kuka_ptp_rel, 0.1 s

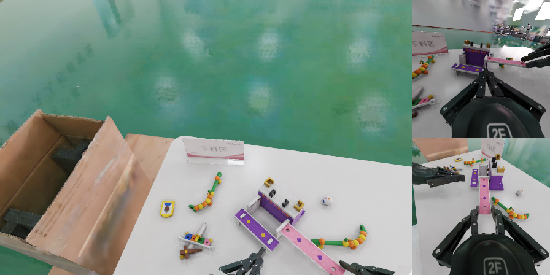R joints 38 -44 -35 59 -56 -52 -14, 406 -140 74, 42 70 -58, 86 -51 0, 36. L joints -11 83 29 -39 -8 53 86, 405 32 63, 90 -39 -17, -37 -92 14, 0. Camera 226 41 719, 59 27 -76, 29 -95 -12

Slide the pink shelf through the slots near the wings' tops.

R: PTP_REL {A1 0.28, A2 -0.57, A3 -0.45, A4 0.51, A5 -0.54, A6 1.01, A7 1.18}
R: GRIP(33.2)
